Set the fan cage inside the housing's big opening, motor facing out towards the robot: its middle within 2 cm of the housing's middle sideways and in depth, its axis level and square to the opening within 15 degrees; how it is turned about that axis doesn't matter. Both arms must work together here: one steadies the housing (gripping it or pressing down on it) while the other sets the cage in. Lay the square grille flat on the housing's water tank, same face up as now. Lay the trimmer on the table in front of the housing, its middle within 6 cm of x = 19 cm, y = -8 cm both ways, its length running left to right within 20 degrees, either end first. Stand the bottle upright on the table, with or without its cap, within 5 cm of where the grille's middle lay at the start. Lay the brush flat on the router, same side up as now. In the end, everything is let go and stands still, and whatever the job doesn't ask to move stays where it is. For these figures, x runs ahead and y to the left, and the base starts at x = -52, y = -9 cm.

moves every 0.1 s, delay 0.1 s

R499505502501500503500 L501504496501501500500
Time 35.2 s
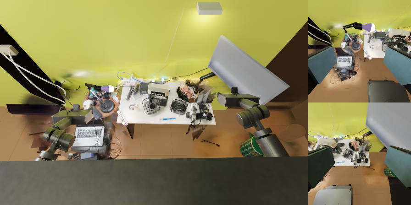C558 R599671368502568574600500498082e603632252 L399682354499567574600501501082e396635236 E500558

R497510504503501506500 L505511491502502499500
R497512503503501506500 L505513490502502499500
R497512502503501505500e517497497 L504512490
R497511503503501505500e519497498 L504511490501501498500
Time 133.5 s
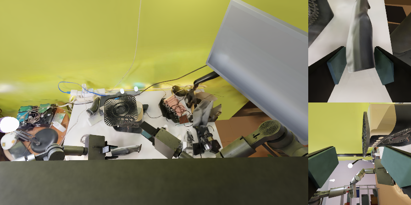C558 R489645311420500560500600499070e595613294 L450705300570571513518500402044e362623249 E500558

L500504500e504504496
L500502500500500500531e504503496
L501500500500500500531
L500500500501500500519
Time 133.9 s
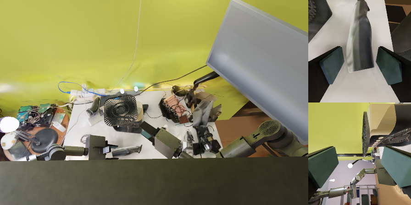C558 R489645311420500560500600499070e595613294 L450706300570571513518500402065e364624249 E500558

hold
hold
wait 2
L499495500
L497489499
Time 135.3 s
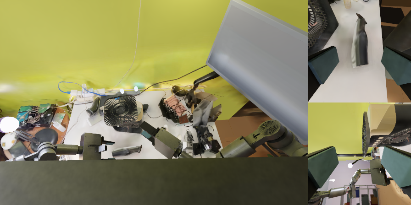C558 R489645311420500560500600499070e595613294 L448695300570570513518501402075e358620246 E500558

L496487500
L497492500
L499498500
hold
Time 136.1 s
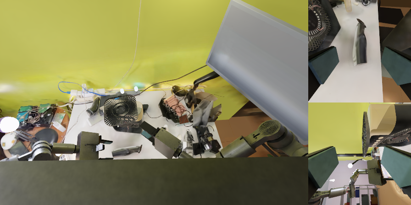C558 R489645311420500560500600499070e595613294 L447691300570570513518501402075e356619245 E500558

hold
hold
hold
hold
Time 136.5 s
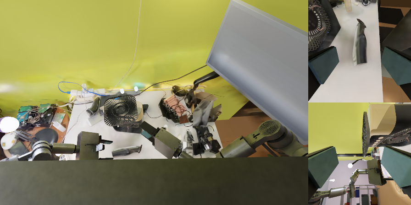C558 R489645311420500560500600499070e595613294 L447691300570570513518501402075e356619245 E500558

hold
hold
hold
hold
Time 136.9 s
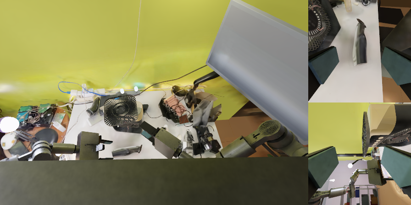C558 R489645311420500560500600499070e595613294 L447691300570570513518501402075e356619245 E500558

done
